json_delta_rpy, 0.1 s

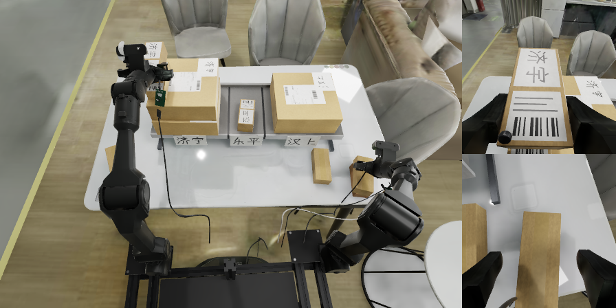R 277 -462 117, 49 -9 -87, -19 -98 -1, 83. L 508 291 395, 91 -3 -41, -3 -100 1, 60. Camera -136 49 954, 50 0 -87, -1 -100 -1

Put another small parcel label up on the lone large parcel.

{"right": {"grip": 1.00}, "left": {"rotation": {"roll": -0.1, "pitch": 0.1, "yaw": 0.1}, "grip": 0.59}}
